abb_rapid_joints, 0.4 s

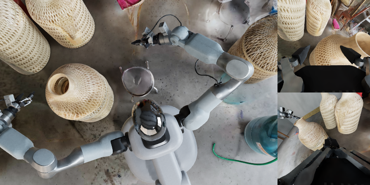R joints 89 41 -120 104 128 -19 -30, 521 -52 724, 34 83 -44, 75 -53 -40, 1. L joints 60 28 -1 -57 -101 28 72, 457 639 692, 64 -42 -65, -26 -91 33, 92. Camera 6 -6 1963, 18 1 -98, -32 -94 -7
T_ROB_R: MoveAbsJ [89.1,40.6,-119.9,103.8,128.4,-19.1,-29.9], vmax, fine, tool0;
T_ROB_R: g_MoveTo 1.0;
T_ROB_L: MoveAbsJ [60.4,28.3,-0.9,-56.9,-101.1,27.7,72.0], vmax, fine, tool0;
T_ROB_L: g_MoveTo 92.2;

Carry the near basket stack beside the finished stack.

T_ROB_R: MoveAbsJ [79.5,42.5,-116.7,106.8,136.6,-13.3,-22.2], vmax, fine, tool0;
T_ROB_R: g_MoveTo 0.0;
T_ROB_L: MoveAbsJ [66.8,19.7,-3.1,-50.1,-105.7,27.1,71.4], vmax, fine, tool0;
